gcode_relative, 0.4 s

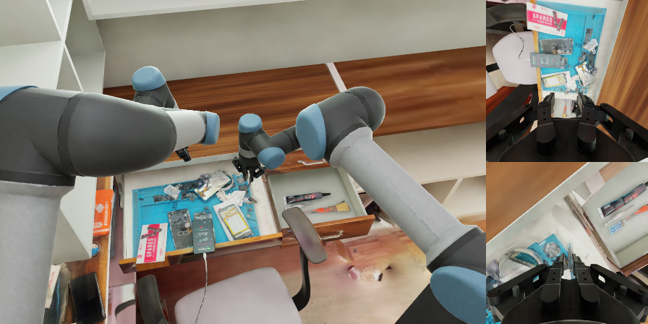R 735 -160 226, 0 0 -100, -74 -67 0, 14. L 685 75 532, -3 -21 -98, 99 -14 0, 42. Camera -119 229 1431, 59 -25 -77, -39 -92 0

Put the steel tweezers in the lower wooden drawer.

T1 G91 G1 X-0.1 Y0.0 Z-5.1
T2 G91 G1 X0.0 Y0.0 Z0.0 A0.0 B0.0 C0.0 S42.0
